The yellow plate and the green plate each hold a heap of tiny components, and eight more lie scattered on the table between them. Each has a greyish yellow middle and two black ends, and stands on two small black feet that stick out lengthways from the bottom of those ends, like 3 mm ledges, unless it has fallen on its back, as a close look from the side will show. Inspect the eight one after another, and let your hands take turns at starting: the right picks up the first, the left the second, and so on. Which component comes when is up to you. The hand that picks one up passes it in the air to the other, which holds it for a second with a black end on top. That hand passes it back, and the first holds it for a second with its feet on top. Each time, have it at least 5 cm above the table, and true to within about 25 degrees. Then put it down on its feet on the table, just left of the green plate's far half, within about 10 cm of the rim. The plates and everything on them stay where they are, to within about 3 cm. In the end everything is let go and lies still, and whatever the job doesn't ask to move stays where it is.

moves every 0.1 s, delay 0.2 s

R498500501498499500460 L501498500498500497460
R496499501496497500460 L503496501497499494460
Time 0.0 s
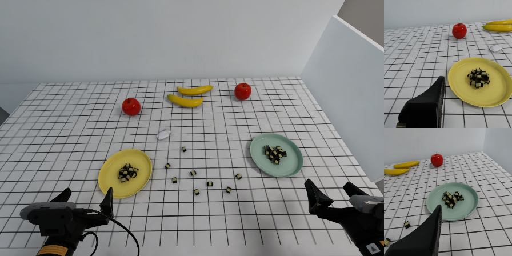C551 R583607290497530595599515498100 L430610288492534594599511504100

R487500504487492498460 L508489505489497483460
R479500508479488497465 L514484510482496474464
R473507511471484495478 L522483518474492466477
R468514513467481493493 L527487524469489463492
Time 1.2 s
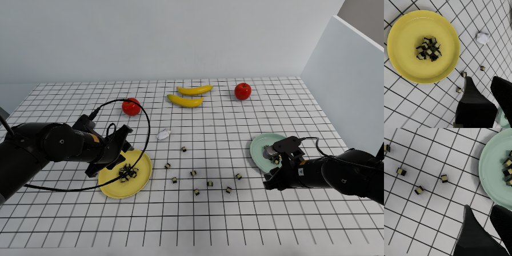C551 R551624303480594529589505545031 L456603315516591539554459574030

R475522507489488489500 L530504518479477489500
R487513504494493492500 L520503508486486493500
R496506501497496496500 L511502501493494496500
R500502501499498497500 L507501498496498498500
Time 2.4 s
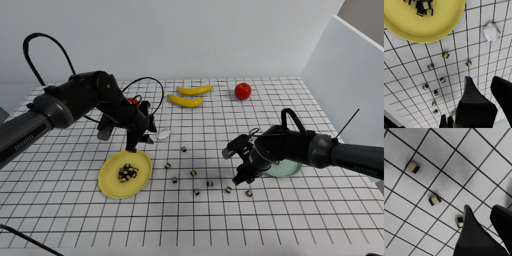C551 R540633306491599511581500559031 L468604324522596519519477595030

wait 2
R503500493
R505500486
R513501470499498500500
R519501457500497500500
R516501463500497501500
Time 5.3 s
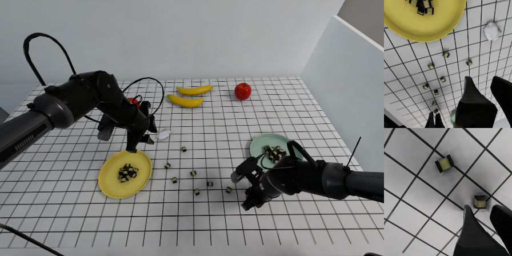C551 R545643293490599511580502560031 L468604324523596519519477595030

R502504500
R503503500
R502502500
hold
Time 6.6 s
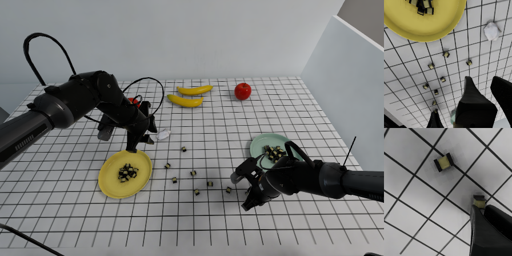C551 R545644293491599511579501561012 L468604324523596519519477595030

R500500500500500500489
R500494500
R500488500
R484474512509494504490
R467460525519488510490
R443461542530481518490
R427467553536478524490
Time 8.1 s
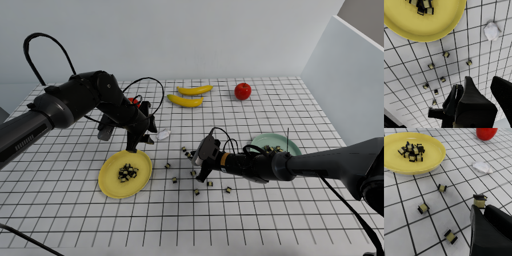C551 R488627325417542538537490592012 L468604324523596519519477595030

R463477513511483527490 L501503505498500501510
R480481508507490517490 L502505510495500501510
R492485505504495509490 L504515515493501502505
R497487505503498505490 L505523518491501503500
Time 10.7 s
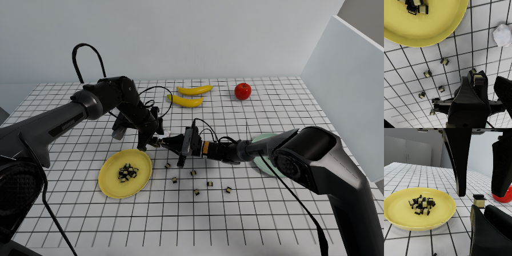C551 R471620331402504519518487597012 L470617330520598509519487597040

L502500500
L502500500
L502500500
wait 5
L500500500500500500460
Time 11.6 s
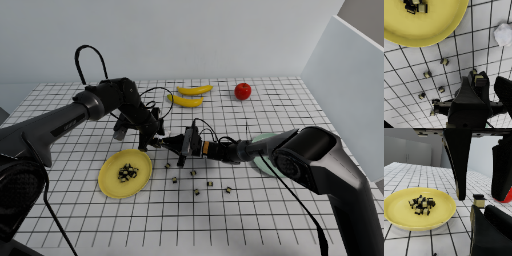C551 R471620331402504519518487597012 L471617329520598509520487597040

L500500500500500500460
L500500500500500500476
L500500500500500500489
L500500500500500500489
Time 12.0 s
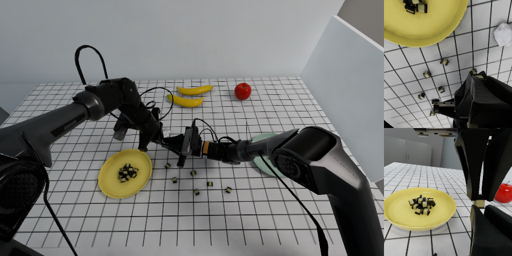C551 R471620331402504519518487598012 L471617330520598509520487597012

L500500500500500500489
R500500500500500500540
R500500500500500500540
R499500499500500500530
R499500499500500500510
hold
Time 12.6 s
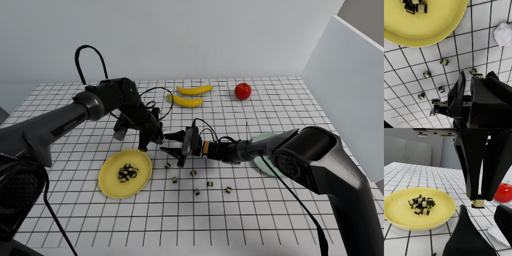C551 R471620331402504519518487597051 L471617330520598509520487597012

hold
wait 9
R500500500500500500460
R500500500500500500460
R500500500500500500464
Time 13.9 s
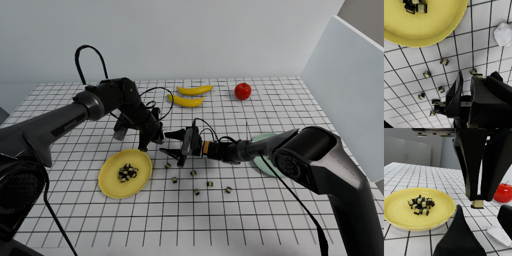C551 R471620331402504519519487597037 L471617330520598509520487597012

R500500500500500500483
R500500500500500500489
R500500500500500500489
R500500500500500500489
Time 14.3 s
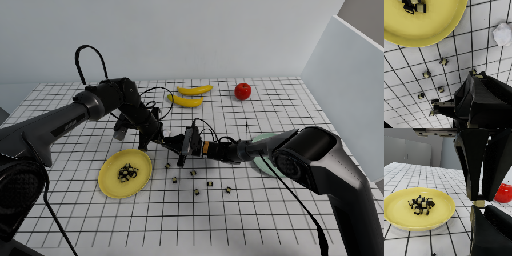C551 R471620331402504519518487597012 L471617330520597510520486597014

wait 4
L500500500500500500519
L500500500500500500519
L500500500500500500513
hold
hold
hold
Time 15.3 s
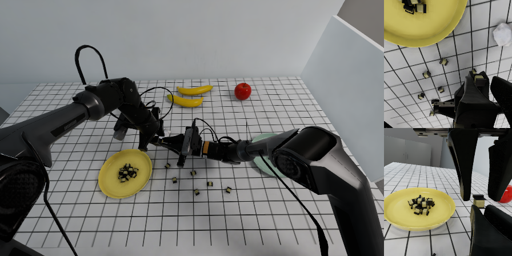C551 R471620331402504519518487597012 L471617330520597510520486597029

hold
R507500500500500499490 L498492499
R513500500500500498490 L497485498
R537494503502503496490 L496479498
R558489506504505495490 L495476498
R552462526509509502490 L495481499
R534439545513512510490 L495487500
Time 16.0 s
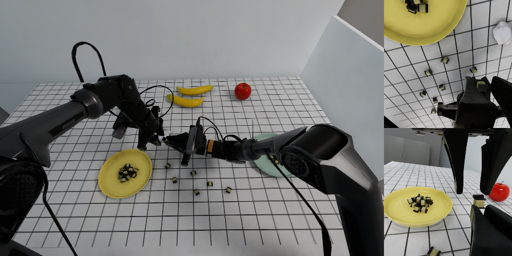C551 R483616334403505524523484596012 L471613329521597508521487597029

R516421552515512516490 L496493501502502501500
R507411554515512520490 L496496500503506502500
R506404550514511523490 L496504497506521505500
R506402544513510526490 L496511495510535508500
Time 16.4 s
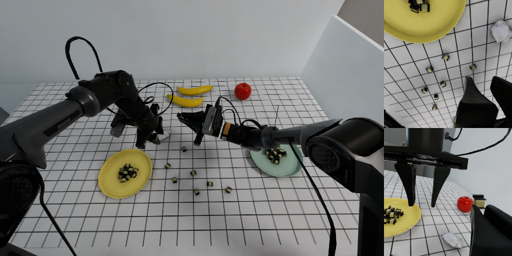C551 R488594348407487534537473589012 L471612328521597508523487597029

R510399535512508527490 L498518491512549511500
R512400528511506528490 L499521491514556511500
R516403518510503529490 L500521491514559511500
R519404511509501530490 L499521491514560511500
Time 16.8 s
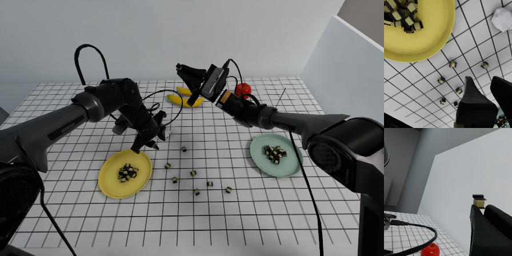C551 R491554363422450538556473578012 L471620324516599507571484568029

R524406500510499531490 L500521491513561511500
R529407493510498531490 L500520491513561511500
R535411484510495531490 L500520491512561510500
R540414478510493531490 L500520491510561510500
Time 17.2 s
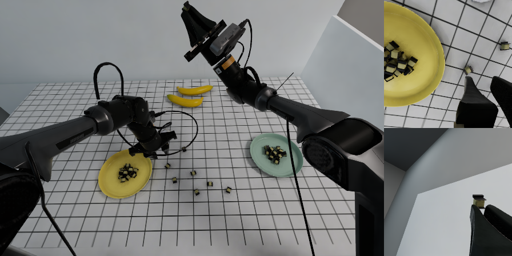C551 R499523363443424531564482575012 L471627321511599509598487515029

R545421471511491531490 L500516493509554509500
R549427466511489531490 L500514495508547508500
R546442467510489527490 L499509498506532505500
R541455470509489523490 L499505500504520503500
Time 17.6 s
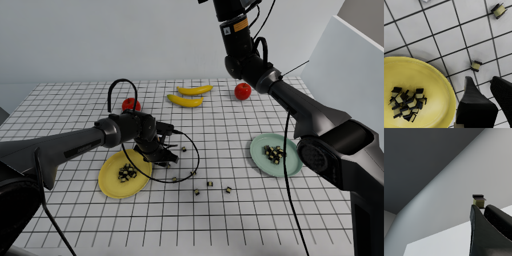C551 R514492352474404514563494578012 L472633317508599510588497454029

R526475482505492515490 L499502502503510502500
R513490494502494508490 L498501502502505501500
R501501504499497503490 L498501502502502501500
R496506508497498500490 L498501502
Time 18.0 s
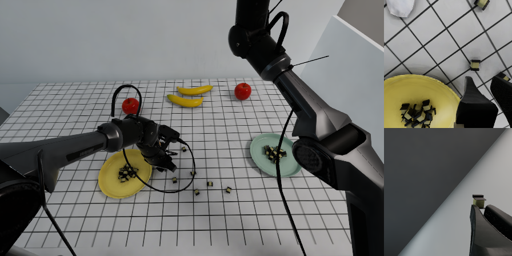C551 R528477341497400500556499583012 L472634317508599511580500440029

R493507510496499498490 L498500502
R492507510496499498490 L498500503
R494505508497499498490 L499500502
R495504507498499498490
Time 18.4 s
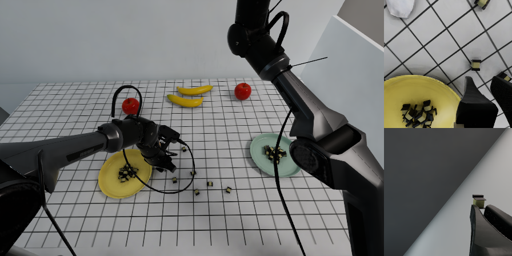C551 R528478342498400501555499583012 L472635317508599511579501439029

R495504506
R496504506
R497503505
R497503504
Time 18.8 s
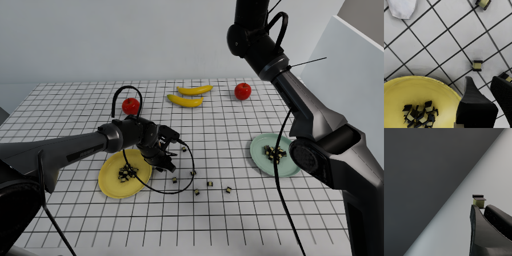C551 R527478342497400502555500584012 L472635317507599512579501439029

R498502502
hold
hold
hold
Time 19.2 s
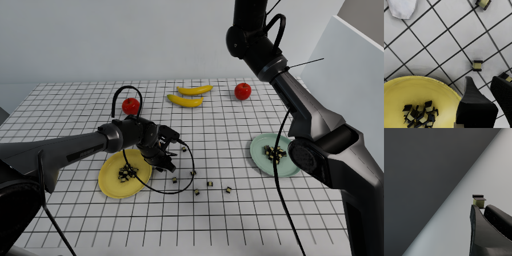C551 R527479344497400503554501584012 L472635317507599512579501439029

R497500504497500498490
R495500509494500497490
R487506529481500489490
R479512546470500483490
R477532556459500477490
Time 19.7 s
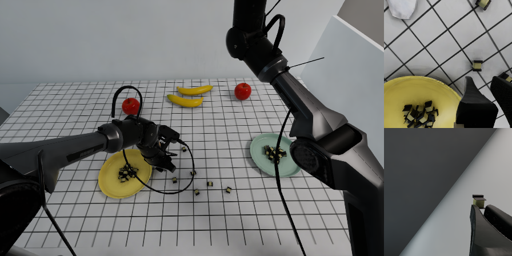C551 R523481350489402516554508584012 L472635317507599512579501439029

R479550559453501475490
R488570549452502475490
R496583538453502476490
R504591524456502478490
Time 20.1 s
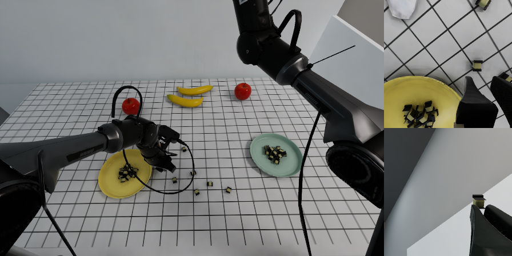C551 R515497367466426558559532574012 L472635317507599512579501439029

R509595515458502479490
R513596507461503481490
R515597502462504482490
R518597495464504483490
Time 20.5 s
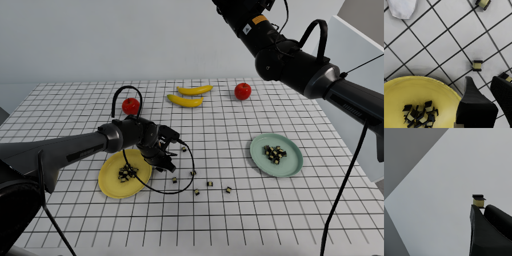C551 R516531374454476585570549552012 L472635317507599512579501439029

R521596491464504483490
R524595487464504484490
R525593484464505484490
R526592481464505483490
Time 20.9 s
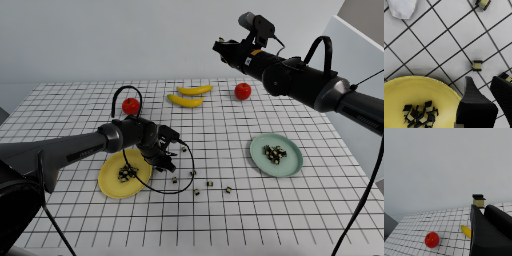C551 R521566371457525587582550527012 L472635317507599512579501439029

R527593481463506483490
R530597479461506481490
R531596477459507481490
R533587471460508481490 L502505501500502500500
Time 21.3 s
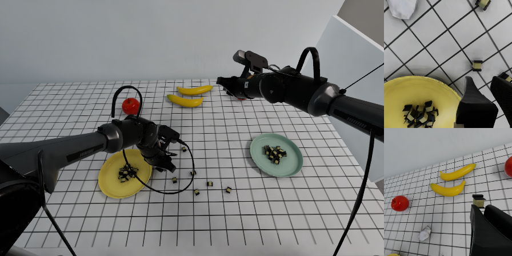C551 R530599363471567568592539501012 L472635317507599512579501439029

R535579467460508481490 L503511501500504500500
R533568467466507483490 L503519501500504500500
R530560470471506485490 L502527500499503500500
R519547483483504491490 L501523500
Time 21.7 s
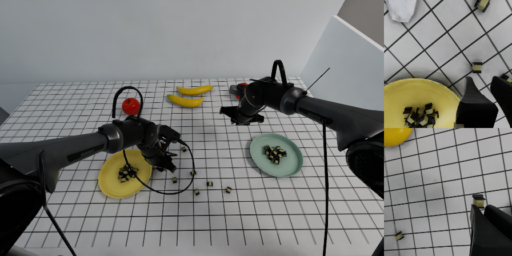C551 R540628351494595530597512481012 L472636318508599513578502437029

R510536494492503495490 L500517500
R504521502 L500509500
R502511505 L500506499
R502505505 L500505499
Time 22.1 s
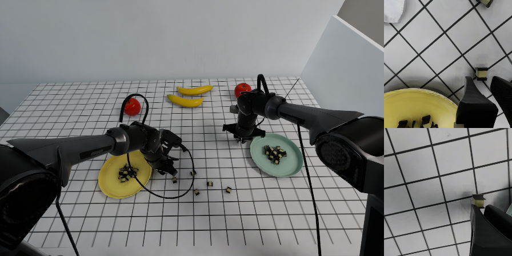C551 R545642345503599514597500477012 L473642318508599513576502436029

R501503504 L499505498
R502502503 L499505498
R502502503 L499505498
R502502503 L500504499
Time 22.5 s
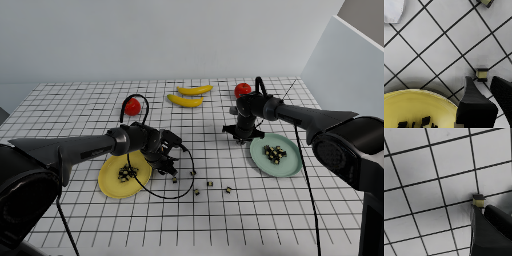C551 R545643345503599514597500476012 L473642318508599513576502435029

R502501503 L500502500
R501501503
R501501502
hold
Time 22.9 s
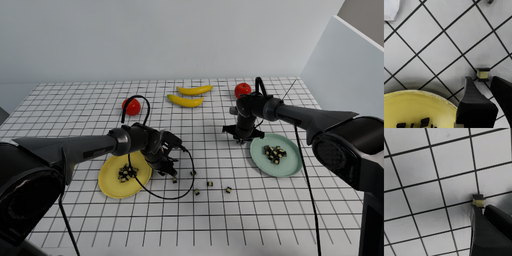C551 R545643346503599515597501477012 L473643318508599512576502435029

hold
R501500501500500500514
R501500501500500500513
R500500500500500500509
hold
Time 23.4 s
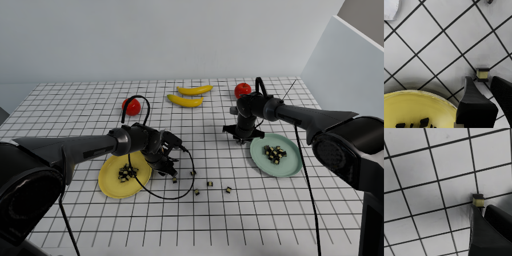C551 R545643346503599515597500476024 L473643317508599512576501435029

hold
hold
R499496500 L500500500500500500471
R499494500 L500500500500501500471
R499483500 L500500500500501500485
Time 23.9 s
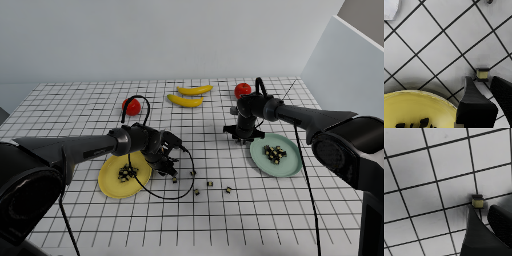C551 R546644346503599515597500476024 L473643317508599512576501435014

R500472499 L500500500500500500489
R500463495500507503500 L500494500500500500489
R500460490500514506500 L500488500500500500489
R500465485499521509516 L515474506511506498490
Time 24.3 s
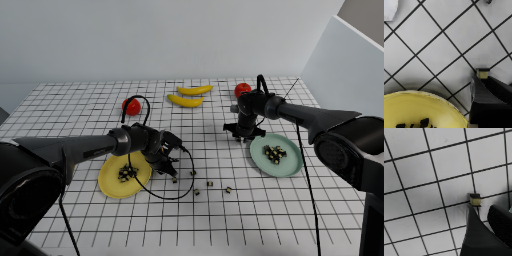C551 R546638346503599516597501475024 L473643317508599512576501435012

R500470482498525510516 L530460511522512496490
R501475479497526511508 L553462517533520489490
R501479477496527511500 L567471521540524483490
R501479477495527511500 L577478520538526476490
